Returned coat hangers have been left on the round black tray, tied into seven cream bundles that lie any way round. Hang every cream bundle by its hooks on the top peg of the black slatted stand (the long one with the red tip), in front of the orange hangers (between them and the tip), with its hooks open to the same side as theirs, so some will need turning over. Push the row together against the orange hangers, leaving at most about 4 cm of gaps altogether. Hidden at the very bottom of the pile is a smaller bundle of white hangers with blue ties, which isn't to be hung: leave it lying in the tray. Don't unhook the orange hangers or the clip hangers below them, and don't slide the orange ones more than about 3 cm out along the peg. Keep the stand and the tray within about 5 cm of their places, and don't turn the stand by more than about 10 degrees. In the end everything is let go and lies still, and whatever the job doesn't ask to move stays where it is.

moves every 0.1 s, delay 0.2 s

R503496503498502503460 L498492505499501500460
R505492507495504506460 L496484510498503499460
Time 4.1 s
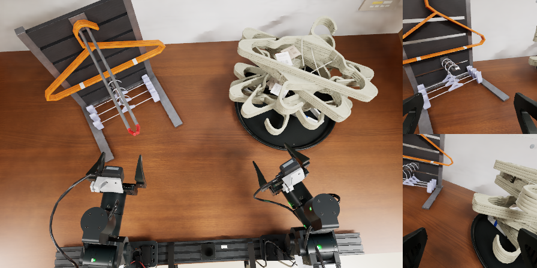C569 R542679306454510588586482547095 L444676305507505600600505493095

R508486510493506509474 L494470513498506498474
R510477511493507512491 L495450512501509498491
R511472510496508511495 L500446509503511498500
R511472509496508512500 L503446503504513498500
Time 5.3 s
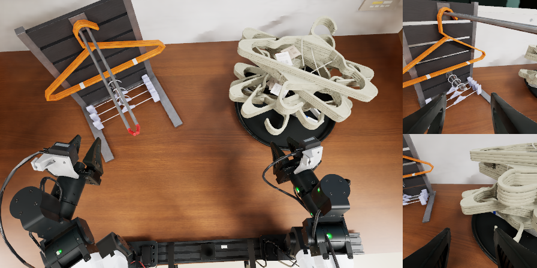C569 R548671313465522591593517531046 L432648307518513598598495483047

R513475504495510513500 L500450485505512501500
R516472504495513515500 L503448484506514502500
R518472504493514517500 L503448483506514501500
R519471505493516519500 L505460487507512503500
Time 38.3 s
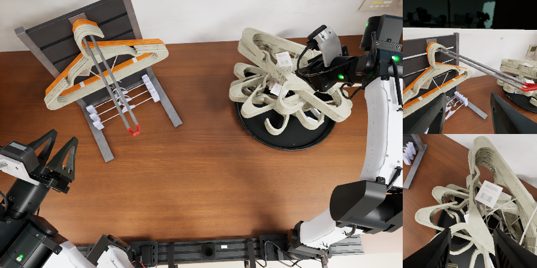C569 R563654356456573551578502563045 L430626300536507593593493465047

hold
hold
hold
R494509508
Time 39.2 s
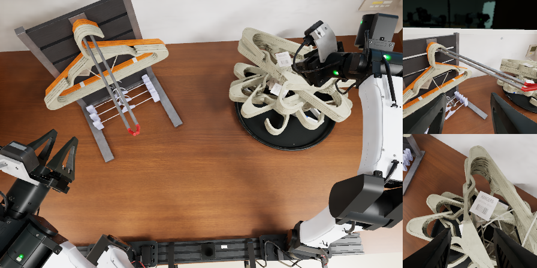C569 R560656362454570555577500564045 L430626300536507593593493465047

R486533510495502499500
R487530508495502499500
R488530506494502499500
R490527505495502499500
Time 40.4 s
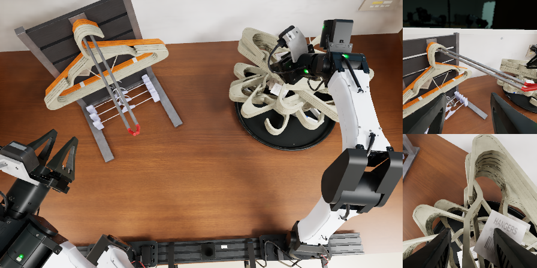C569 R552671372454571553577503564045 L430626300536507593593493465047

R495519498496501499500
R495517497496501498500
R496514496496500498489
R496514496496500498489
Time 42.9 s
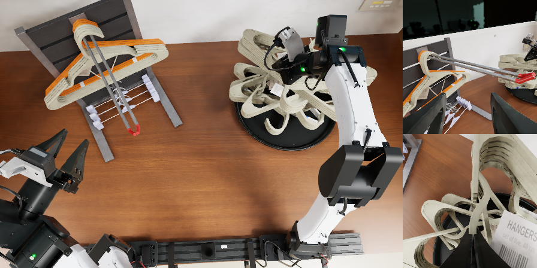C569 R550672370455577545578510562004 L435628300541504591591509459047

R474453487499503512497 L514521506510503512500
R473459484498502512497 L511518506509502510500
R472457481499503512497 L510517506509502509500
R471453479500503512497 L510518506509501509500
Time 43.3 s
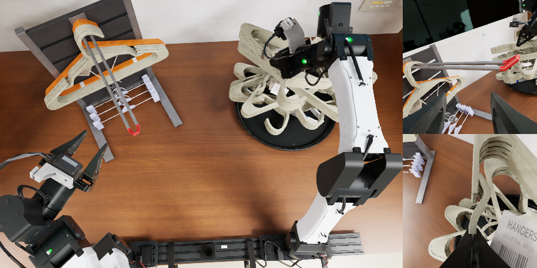C569 R544662365450577540579522557003 L443634301551499586582529452047

R469450473500503512497 L511519506509502509500
R478450480504502509497 L506513505506500507500
R478448479505502510497 L506513505507500507500
R477450476503502511497 L508514505509500508500
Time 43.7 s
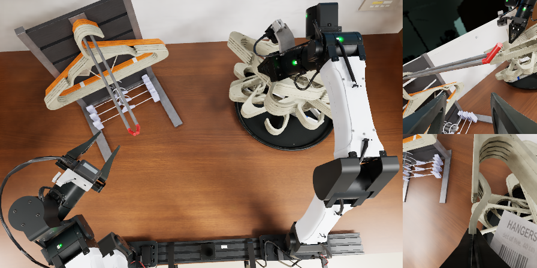C569 R535659358443576532578537550003 L448639302556496582576542450047

R471451470500502512497 L511518505510501509500
R478455476503501510497 L506513504507500506500
R477455476502501511497 L507512505508500507500
R476457474500502512497 L511513505509501508500
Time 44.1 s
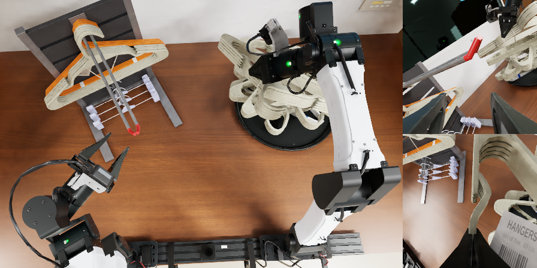C569 R528652352438573528576547545003 L453643302561493579570553452047

R471457470498501513497 L513517506509501508500
R468455467497501514497 L513518507511501509500
R468456465495501516497 L515517507512501510500
R472460469495501515497 L513516508510500508500
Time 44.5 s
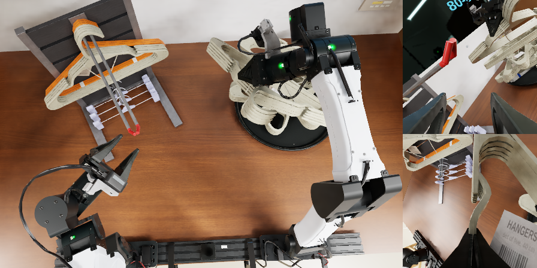C569 R519647345432570523572557539003 L458646302566489574562564455047

R472463468494501516497 L515514507512500509500
R470466467492501516497 L518514507513500510500
R474470470493501515497 L514513506511500508500
R474470469491500516497 L515512506512499509500
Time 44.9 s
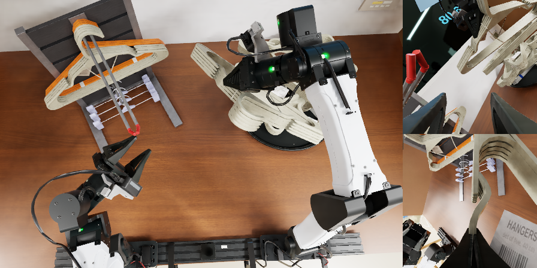C569 R511641338425564518566568532003 L464648302571486569554574460047

R473470467490500517497 L519513505514500510500
R478472471492499515497 L516512504511500508500
R477471468491499515497 L517513504513499509500
R475469467490499516497 L521512501516500510500
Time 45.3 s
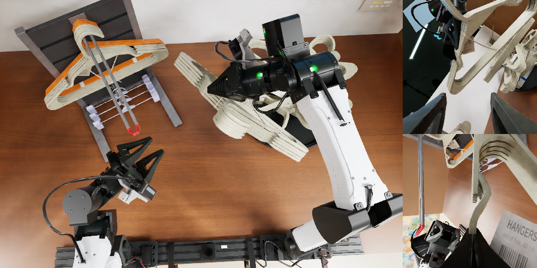C569 R500637329417555511556580521003 L473651302577483561543585470047

R475469466489499516497 L526514499518501512500
R478470466488498516497 L526515498519501512500
R489475475492499512497 L526514497520501512500
R497479482495499508497 L525514496520500512500
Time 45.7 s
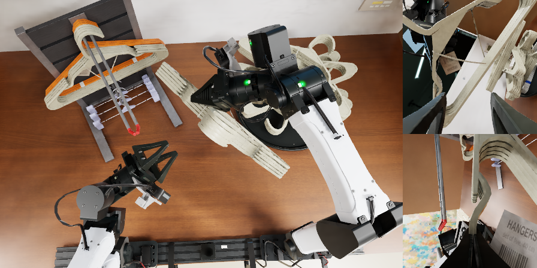C569 R491634322411545504545588511003 L482654300583480553533593484047

R501481488499499505497 L525514494521500512500
R502480491503499505497 L525511493523501512500
R502481491505498505497 L525511493522501511500
R502481491505498505497 L524510494521501510500
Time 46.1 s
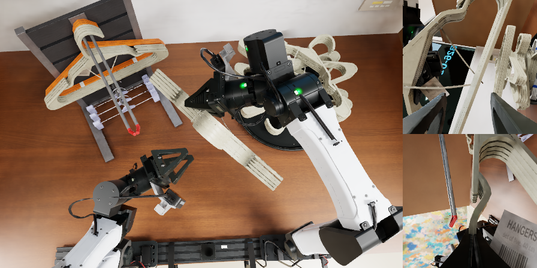C569 R489633319409541501541591502003 L492658297588480543521598502047

R502483492505498504497 L516505497517499507500
R501488495503499503497 L513503499515499506500
R500495499 L512500500515499505500
L513499500513499504500
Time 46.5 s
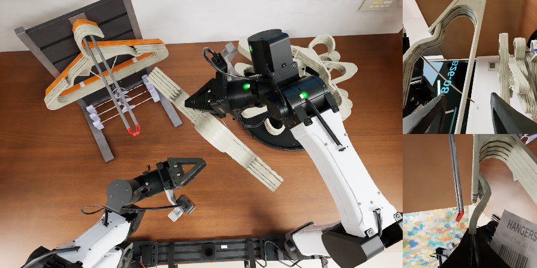C569 R489629317408538501538592505003 L499662293592482534512598518047

L511496501512499503500
L507493504510498501500
L507492505509498501500
L508494504509499501500
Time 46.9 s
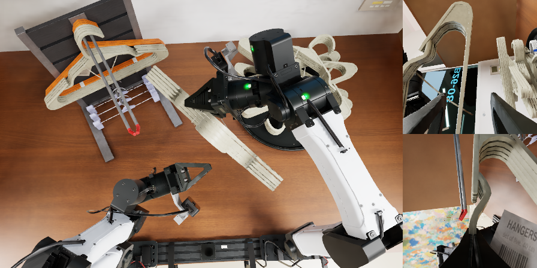C569 R489628317407537501537593506003 L503665291594484530507596528047

L509494503509500501500
L509496503509500502500
L507494503507499501500
L505493503506499500500
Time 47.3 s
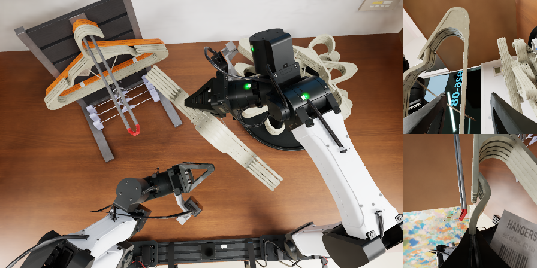C569 R489628317407537501537593506003 L505665291595484528506594534047

L503494504504499499500
L503494505503498499500
L503494505
L502493505
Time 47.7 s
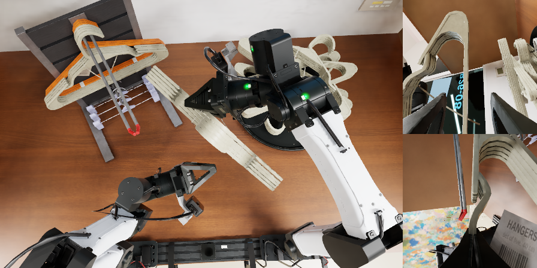C569 R489628317407537501537593506003 L506665290595484527505592538047

L501495505
L501497503
L501499502
hold
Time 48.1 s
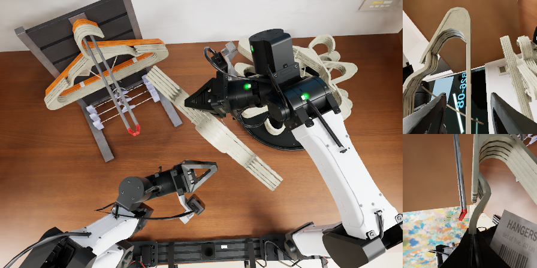C569 R489628317407537501537593506003 L506664291595483527505591540047

hold
hold
hold
L510498504500501499500
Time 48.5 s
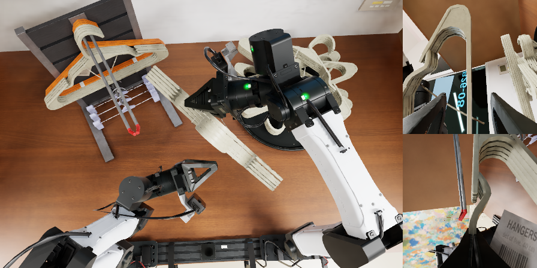C569 R489628317407537501537593506003 L506663292594482528505591540047

L519496509502502499500
L525493512503501498500
L524492512504500497500
L516493508503499498500
L513495507
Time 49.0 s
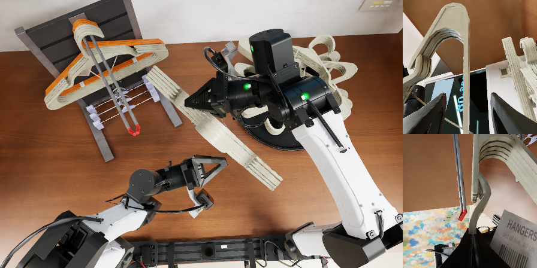C569 R489628317407537501537593506003 L512663294595482525506591540047

L512494505
L513497506
L508498505
L506499504
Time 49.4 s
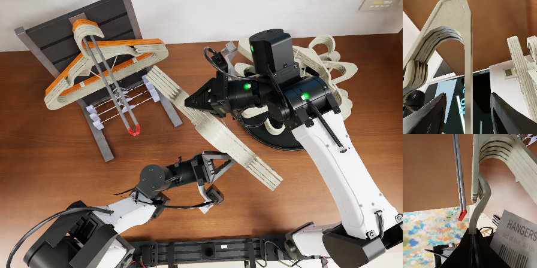C569 R489628317407537501537593506003 L519661296595480525508590543047

L506499503
L508499503
L508499503
L508499503
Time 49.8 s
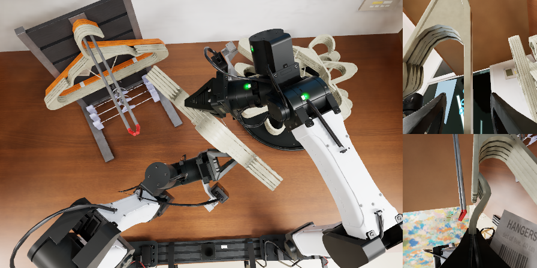C569 R489628317407537501537593506003 L521660297595480525508590543047

L506499502
L503500502
hold
L500501501500500500487
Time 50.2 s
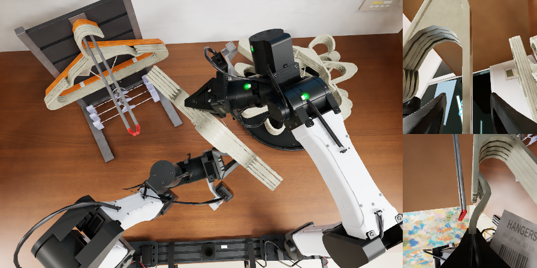C569 R489628317407537501537593506003 L524660298595480525508590543047

L500501501500500500487
L500501500500500500494
hold
hold
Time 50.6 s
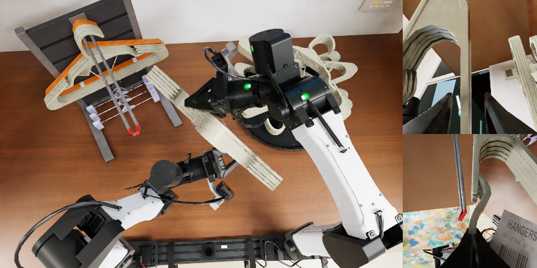C569 R489628317407537501537593506003 L524660298595480526508590543035

hold
L500500500500500499466
L500499500500500499466
L500500500500500500490
hold
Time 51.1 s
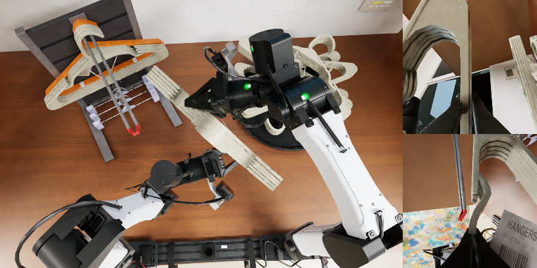C569 R489628317407537501537593506003 L524660298594480526508590543010

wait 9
R500499499500500500531
R500499499500500500531
R500500500501500500519
R500503503 L499498499
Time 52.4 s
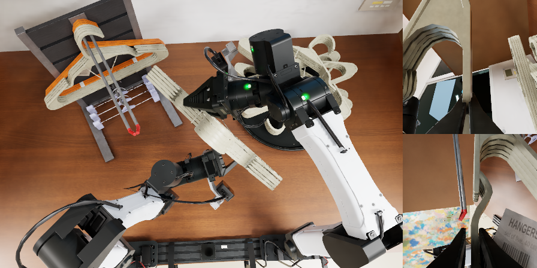C569 R489627316407537501537593506024 L524660298594480526507590543004

R499505504
R499505504
R500505504
R500505504
R511500503
R523495502
R534488502502501498512
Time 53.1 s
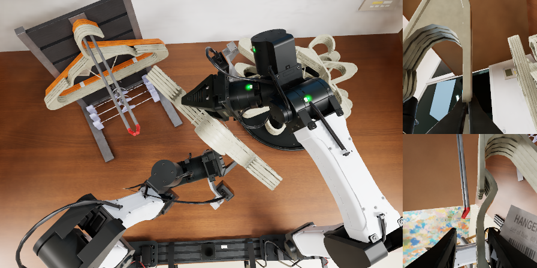C569 R490627316407536501536593506034 L524660298594480526507590543004

R537480501506500499512
R523484501507498500506
R521491504510500496500 L497503501497497499497
R524497506510504491500 L495507502495493499497
